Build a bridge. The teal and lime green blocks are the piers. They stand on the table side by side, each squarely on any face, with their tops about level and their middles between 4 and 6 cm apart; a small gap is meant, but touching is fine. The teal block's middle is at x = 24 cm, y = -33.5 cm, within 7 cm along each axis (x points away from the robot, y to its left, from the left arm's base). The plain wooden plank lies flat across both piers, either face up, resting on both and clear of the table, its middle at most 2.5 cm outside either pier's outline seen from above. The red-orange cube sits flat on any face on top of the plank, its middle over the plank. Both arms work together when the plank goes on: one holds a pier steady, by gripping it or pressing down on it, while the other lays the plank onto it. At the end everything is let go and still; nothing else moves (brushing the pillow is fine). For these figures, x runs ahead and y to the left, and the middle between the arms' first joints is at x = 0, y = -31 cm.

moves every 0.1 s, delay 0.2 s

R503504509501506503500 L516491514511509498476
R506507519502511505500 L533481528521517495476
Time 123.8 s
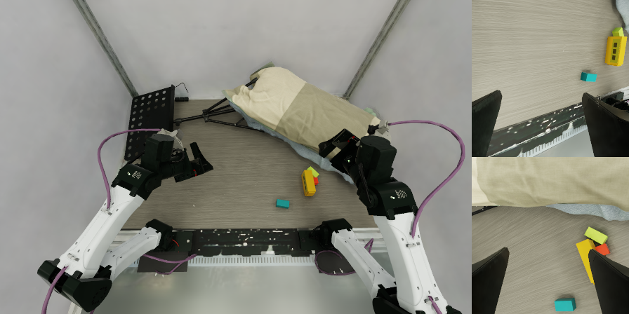C560 R572648339507548587583546469087 L463663330546568557583444500087

R510528530499518507500 L557484538530529494483
R513543538497523507500 L577489542535539493500
R515560537495526506500 L588498534538544493500
R516566534496528505500 L593500526541546491500
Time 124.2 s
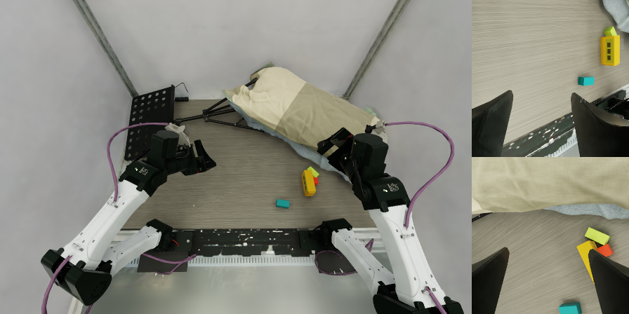C560 R573657345514554583577547457087 L473664338558559557580444477063

R516570520494525501500 L592499512545546489500
R515571509492522498500 L590497502547545486500
R512558504491515496500 L584497488548544484500
R510547503489510495500 L579497478549543482500
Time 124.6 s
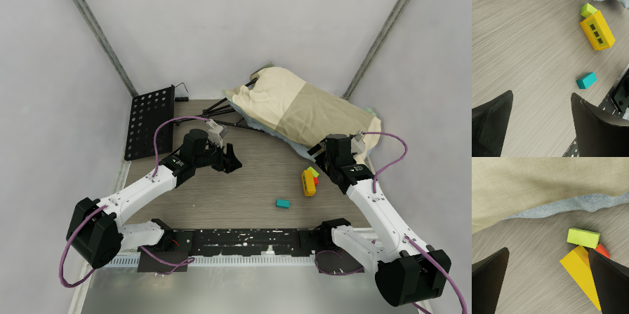C560 R576685349529569567564538433087 L499675342581544539558454433063

R507529504492506495500 L570498465549543479500
R506518505495504495500 L563498455550542477500
R506507504499503496500 L550507445543539478500
R505499505501503496500 L541515438538537480500
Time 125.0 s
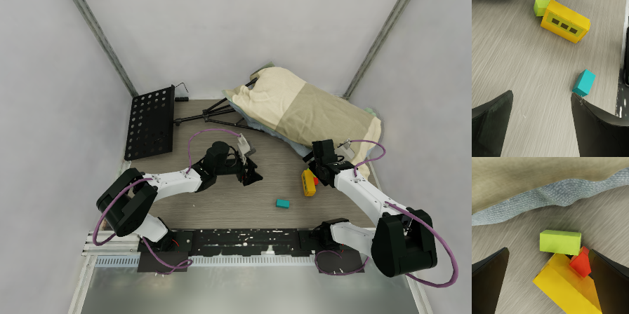C560 R577700348535577554561525425087 L520685334596525514520478404063

R505496504502502497500 L531524448525528487500
R505495504502502497500 L524530462514520493500
R505495504502502497500 L518521479508512496500
R505495504502502497500 L515512490505508496500
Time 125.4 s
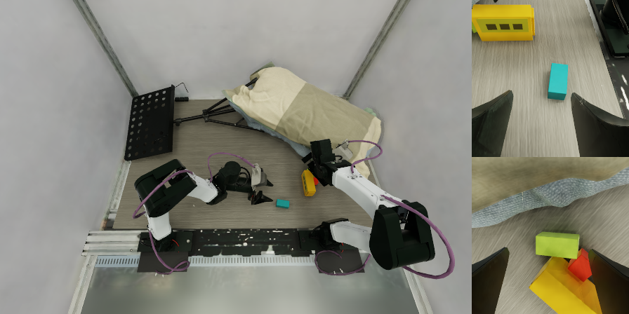C560 R577701349535577553561524424087 L530698317598518488489498401063

R505495504502502497500 L513497496505506494500
R505495504502502497500 L513487499505505493500
R505495504502502497500 L511484498505505493500
R504495504502502497500 L510485498505505493500
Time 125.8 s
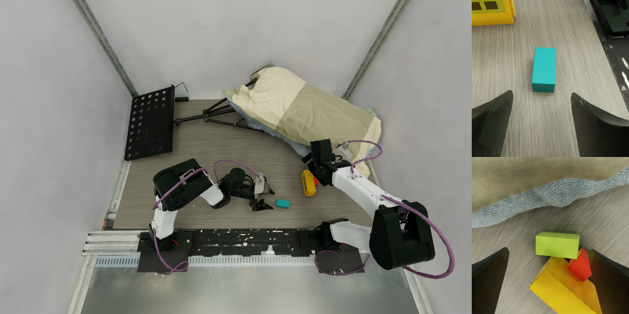C560 R577701349535577553561524424087 L531705315597520485485498401063

R503495503502501498500 L510485498504504494500
R502496503 L510486498504504494500
R500496503 L509486498504504494500
R500496503 L509486498504504494500
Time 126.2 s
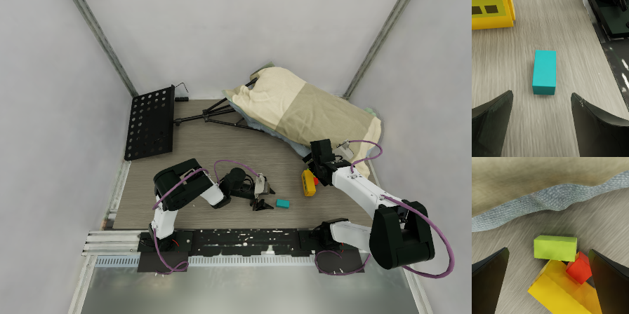C560 R578701349538576553560523423087 L531705315597519485485498401063

R500496502 L509487498504504494500
R500496502 L509487498504504494500
R500496502 L509487498504504494500
R500496502 L509487498504504495500
R500496502 L509488498504504495500
